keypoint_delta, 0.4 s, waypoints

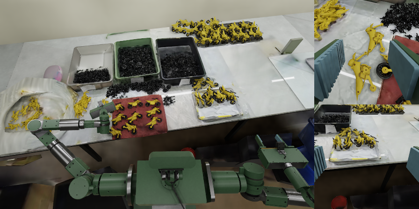R 515 775 298, 1 39 92, 100 -4 1, 86. L -388 1005 624, -34 66 67, 89 0 45, 46. Camera 1136, -1 85 53, 100 1 0

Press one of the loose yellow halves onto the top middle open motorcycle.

R500500500500500500500500500 L504520501495500500491501489
